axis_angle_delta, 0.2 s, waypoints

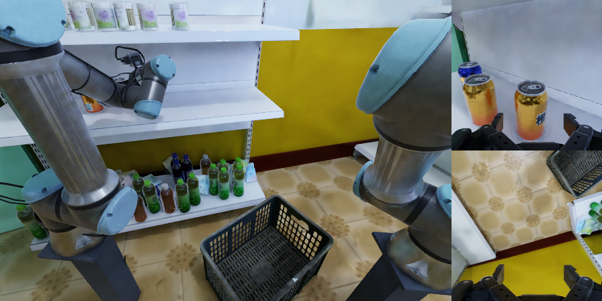R 375 -547 929, 49 0 -87, 1 100 1, 88. L 467 491 816, 53 75 -39, 82 -58 -1, 88. Camera -347 15 1086, 82 7 -57, 9 -100 0

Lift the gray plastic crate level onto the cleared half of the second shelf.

left position: -0.8 -3.1 -0.9; rotation: -0.66 -0.06 0.75 0.6
